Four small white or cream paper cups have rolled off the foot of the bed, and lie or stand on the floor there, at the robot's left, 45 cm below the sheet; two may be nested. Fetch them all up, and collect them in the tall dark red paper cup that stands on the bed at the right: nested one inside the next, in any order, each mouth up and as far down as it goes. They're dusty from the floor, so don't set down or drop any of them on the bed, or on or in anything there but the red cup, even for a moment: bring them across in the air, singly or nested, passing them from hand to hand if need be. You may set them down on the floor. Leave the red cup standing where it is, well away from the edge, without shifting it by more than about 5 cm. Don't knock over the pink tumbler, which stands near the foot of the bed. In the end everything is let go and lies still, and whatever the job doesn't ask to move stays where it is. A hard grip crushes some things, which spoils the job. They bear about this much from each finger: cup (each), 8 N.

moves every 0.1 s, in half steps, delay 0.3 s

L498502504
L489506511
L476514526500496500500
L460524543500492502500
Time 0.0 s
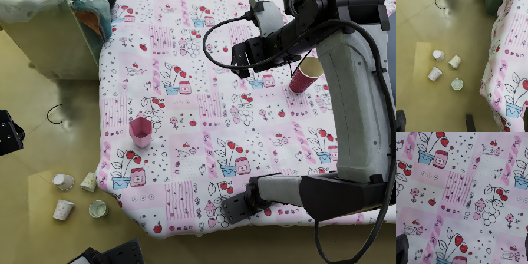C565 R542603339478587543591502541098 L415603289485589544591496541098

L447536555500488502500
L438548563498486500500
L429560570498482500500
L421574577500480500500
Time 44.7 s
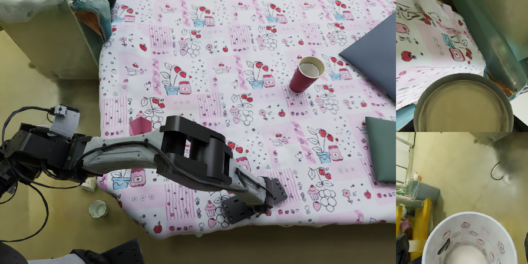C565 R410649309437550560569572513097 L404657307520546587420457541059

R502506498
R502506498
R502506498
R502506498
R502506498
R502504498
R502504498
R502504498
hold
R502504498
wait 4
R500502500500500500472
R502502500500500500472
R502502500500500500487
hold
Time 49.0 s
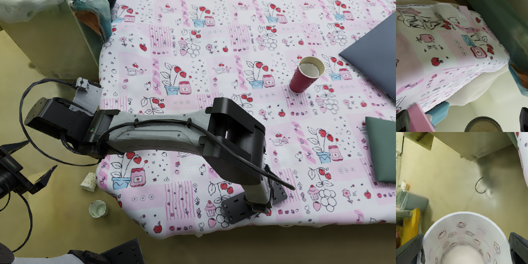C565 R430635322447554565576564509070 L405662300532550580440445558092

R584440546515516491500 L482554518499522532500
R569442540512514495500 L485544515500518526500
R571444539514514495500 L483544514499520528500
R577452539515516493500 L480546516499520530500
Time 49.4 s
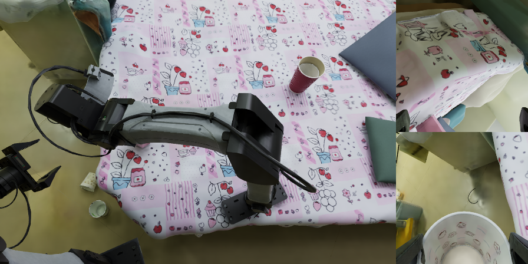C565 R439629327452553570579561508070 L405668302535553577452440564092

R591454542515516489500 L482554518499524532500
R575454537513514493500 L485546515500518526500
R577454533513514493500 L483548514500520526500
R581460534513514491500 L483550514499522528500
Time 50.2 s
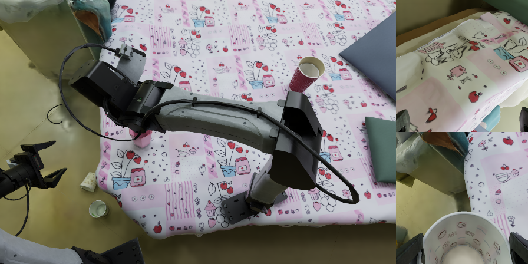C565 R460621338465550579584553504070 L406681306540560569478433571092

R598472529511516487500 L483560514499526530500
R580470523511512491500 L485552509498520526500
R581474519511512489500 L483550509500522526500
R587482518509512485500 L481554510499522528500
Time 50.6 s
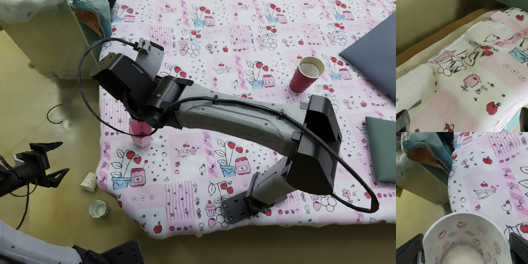C565 R472619342472549583588548501070 L406688307542564565492432573092

R598482521510514483500 L483562510499526530500
R581480515509512487500 L487552507498520524500
R579482513509512487500 L485552507498522524500
R587488514509514485500 L481554508500524526500
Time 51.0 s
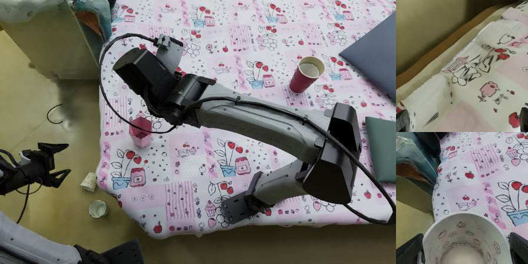C565 R484618345479548585590543498070 L406694308542568560507432573092

R601488517510516483500 L481562508499526528500
R579484511507512487500 L484552505498522524500
R579482511507512487500 L484552503498522524500
R585490512508512483500 L482554504500524526500
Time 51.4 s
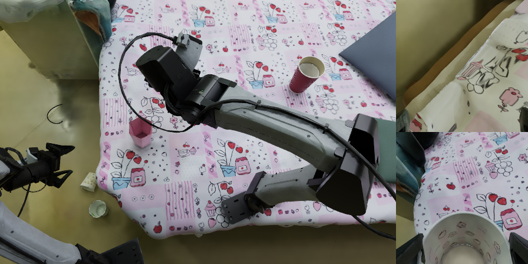C565 R496618347487546588593537494070 L406701309543572555521433571092

R599494513508514481500 L482562504497526528500
R576490509507512485500 L486552503498522524500
R574484509507512487500 L484552503498524524500
R581486509507512485500 L480554502500524526500
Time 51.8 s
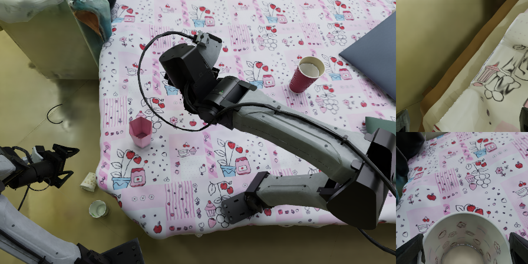C565 R509618349495545589595530490070 L406707310542575551534435568092

R595488511508514483500 L480562502499528528500
R574486507505510486500 L486554499496522522500
R570490506505510486500 L484554499496524522500
R576494507503510486500 L480554500498526524500
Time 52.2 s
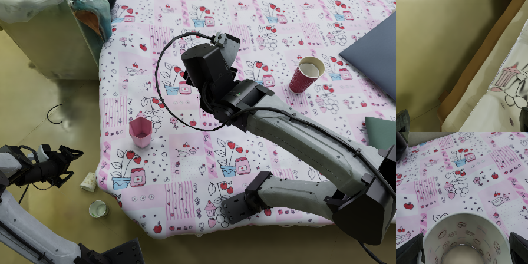C565 R521618351505543590596524484070 L405714310541579546547439563092

R588496508503512484500 L480560498498528526500
R566492506503506488500 L484552497498524522500
R564492504503506486500 L484552497498524522500
R570494504503506486500 L480554498498526524500
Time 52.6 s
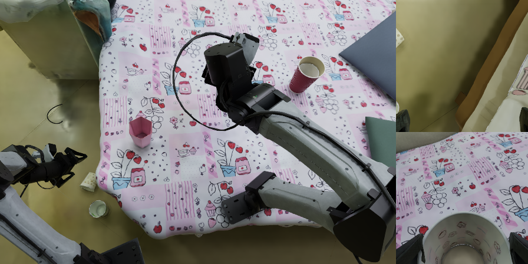C565 R534618353514541590596517477070 L405720310540582541559443557092

R584496506503510484500 L480560498498528526500
R562494504501506486500 L484552497498524522500
R560496501501506486500 L484552495498524522500
R568496504501506486500 L480554496498526524500
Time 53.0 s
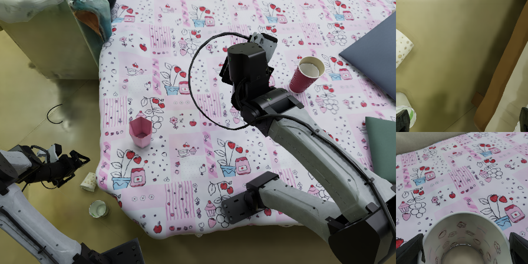C565 R547618355523538589595512471070 L404726310537585536570448549092

R584496504501510484500 L478558496498528526500
R560496501501506486500 L482550494496524522500
R556496501501504486500 L483550492496524522500
R566496502501506486500 L478552494496526522500
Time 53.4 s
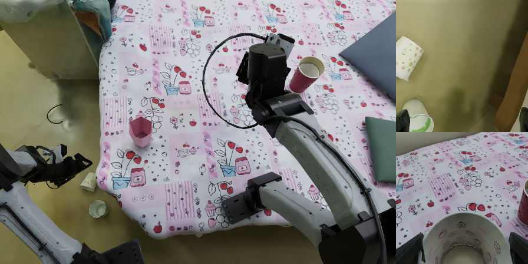C565 R560619356532536588593505464070 L404732310534588533579454540092

R582496503501508484500 L478558494496530524500
R558496501499504486500 L482550494496524520500
R524498500499498492500 L481558492496530524500
R502498500498494496500 L477568492495538528500
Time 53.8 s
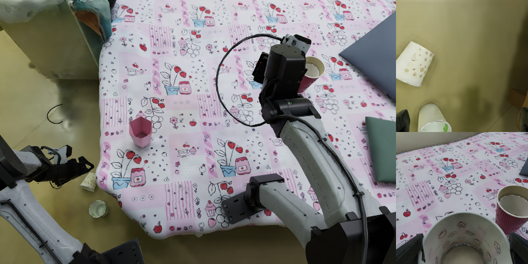C565 R572619357540532586590500457070 L403738309531591528587461531092

L473580489495544534500
R500496500 L473582486493548533500
R502496500 L479560486494536526500
R502496498 L475554488494534526500
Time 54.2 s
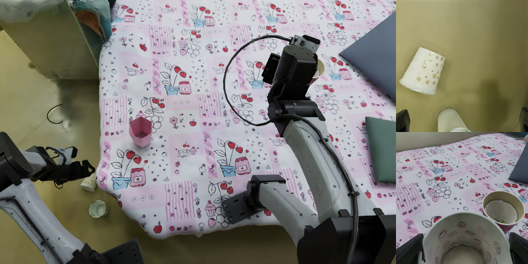C565 R575619357541532585591496458070 L401746309526594524594470516092

R502496498 L472550493496532526500
R500496498 L474554494496530526500
R500496498 L485544489494522518500
L487540487495520516500
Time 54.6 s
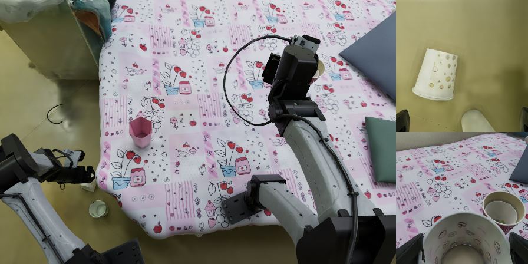C565 R575619357540532586591495459070 L399754308519596519598481499092

L483534492495518516500
L482534494497518516500
L485534493495516516500
L487536491495516514500
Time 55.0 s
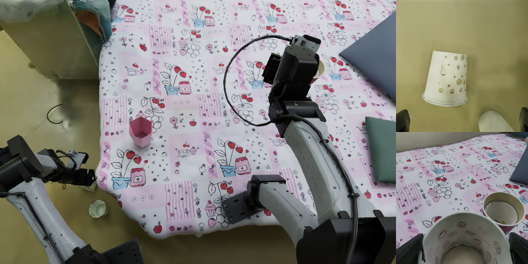C565 R575619357540532586591496459070 L398758307515598516598486489092

L487536491495516514500
L487532491497514514500
L489526493497510512500
L491520493495506508500
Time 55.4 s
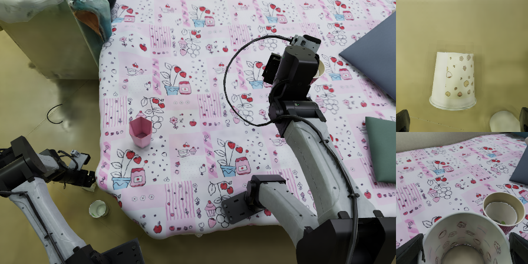C565 R575619357540532586591496459070 L397761307512598514598490482092

L493518493495504508500
L493518493495502506500
L497518490495502506500
L497514492
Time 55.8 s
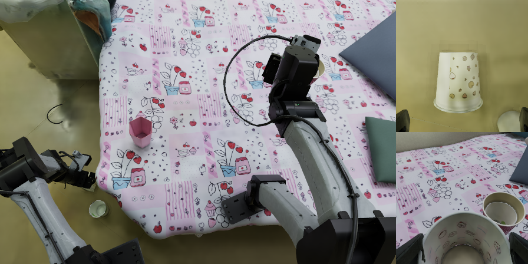C565 R575619357540532586591496459070 L396762307510598514597493478092

L497508494
L496504500
L496502502
L498500504
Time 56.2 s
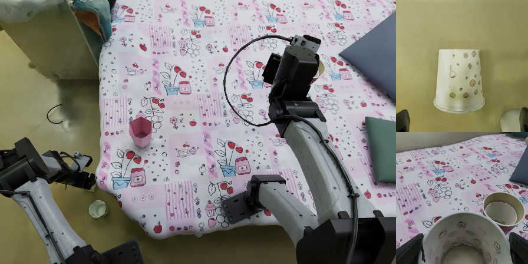C565 R575619357540532586591496459070 L396764306509599512597494477092

hold
hold
R525498514 L501526508498502500500
R547496530500502498500 L501550516496504500500
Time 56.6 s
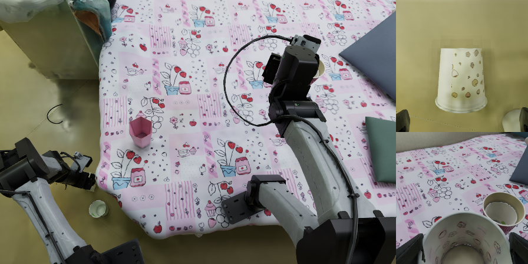C565 R575619357540532586591496459070 L396765306508599512597495477092

R562496544 L505566512496504498500
R559494554494494495500 L510568503494504497500
R551476553498490496500 L508558501
R551468557503488494500 L506548503
R555472559503490494500 L504542504
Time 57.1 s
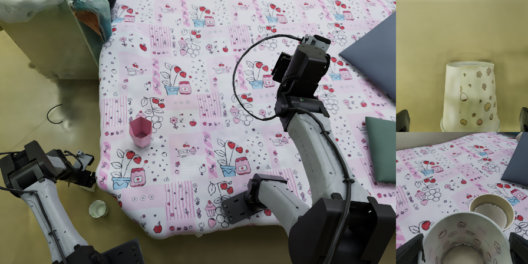C565 R586622360545534583589495454070 L395774310507599512597496475092

R543478552502490496500 L504532502
R538484548502490496500 L504526498
R534482543502490496500 L504518496
R534482541502492496500 L502514498
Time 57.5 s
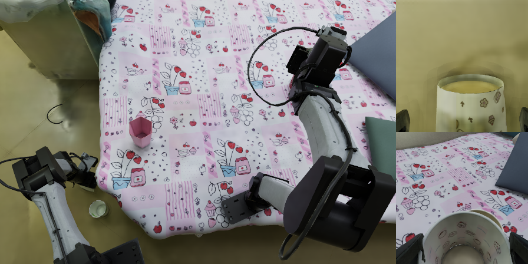C565 R597621367545534582588493454070 L395783311507599512597497474092

R519480534502492496500 L504508496
R515482532504494496500 L504504496
R515482530504494496500 L504500496
R520486528504496496500 L504500496
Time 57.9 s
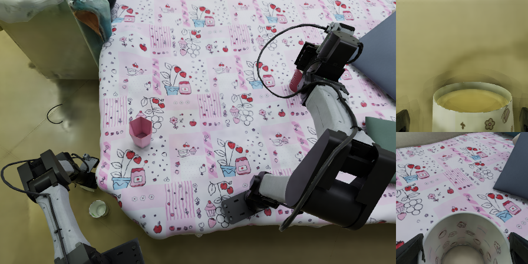C565 R603622371544535583589493455070 L395785311507599512596497474092

R518488526504496496500 L505500494
R514486523504496496500 L505500494
R510488523 L502500496
R510490521
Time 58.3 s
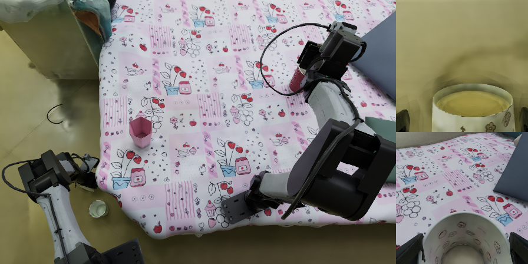C565 R605622373544534583590493456070 L396785311507599512596496474092

R510492521
R508492519
R505490516
R503488514
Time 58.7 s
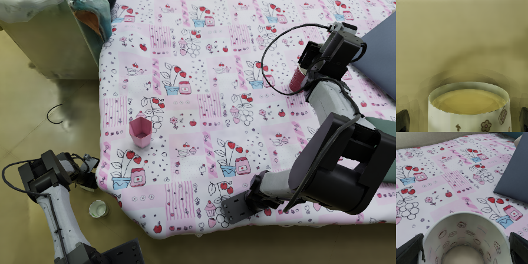C565 R607623374543533584590493456070 L396785311508599511596495474092

R503488514
R503488514
R503488514
R503486512
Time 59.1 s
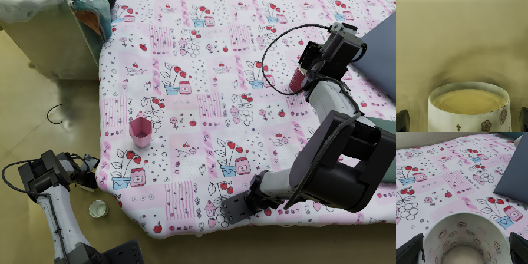C565 R607624374543533584590493456070 L396785311508599511597495474092

R503486508
R502492504
hold
hold
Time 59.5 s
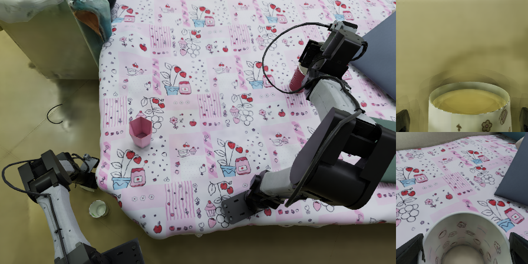C565 R607622376543532585590493457070 L396785311508599511597495474092

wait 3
R500506500
R502514500
R502524500
R500538498
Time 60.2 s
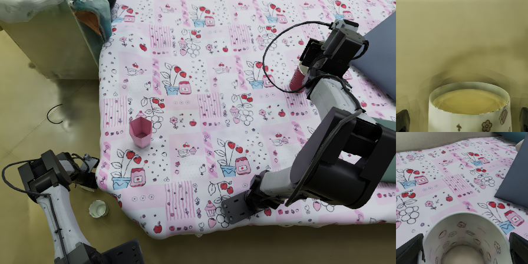C565 R607622376543531585590492458070 L396785311508599511597495474092

R500556496494500503500
R499576492491500505500
R499588490489500505500
R497586490489500505500
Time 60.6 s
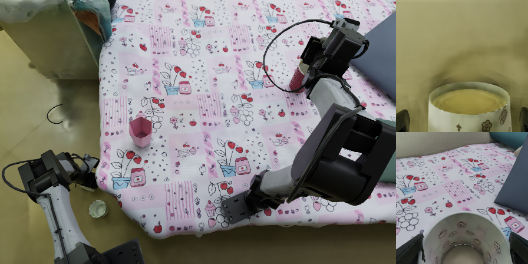C565 R608621378543527586590493457070 L396785311508599511597495474092

R497574488489500505500
R495566488489500505500
R495558488492500503500
R495554488492500503500
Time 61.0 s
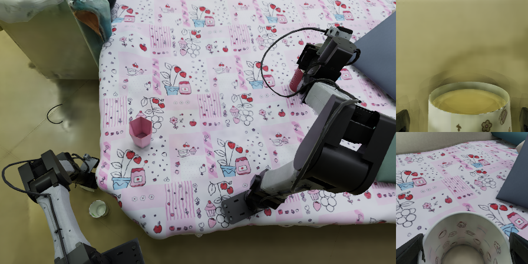C565 R609630379543528586590493457070 L396785311508599511597495474092

R495556486492500503500
R495560486489500505500
R495564484488500505500
R496564482485500507500
